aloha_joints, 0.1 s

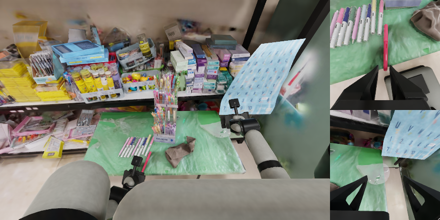R joints 6 15 1 -98 1 40 1, 590 -290 169, 74 -15 -65, 0 -98 22, 90. L joints 36 35 -6 -110 10 22 -4, 353 205 18, 62 -18 -77, -28 -96 0, 27. Torso joints 560. Base. Camera 62 61 781, 70 2 -71, 0 -100 -2
[0.635, 0.609, -0.107, -1.915, 0.181, 0.383, -0.078, 0.30, 0.103, 0.265, 0.012, -1.719, 0.010, 0.704, 0.013, 1.00, 0.560, 0.000, 0.000, 0.000]

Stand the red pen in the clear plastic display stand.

[0.623, 0.598, -0.112, -1.895, 0.176, 0.379, -0.082, 0.32, 0.103, 0.265, 0.012, -1.719, 0.010, 0.704, 0.013, 0.99, 0.560, 0.000, 0.000, 0.000]
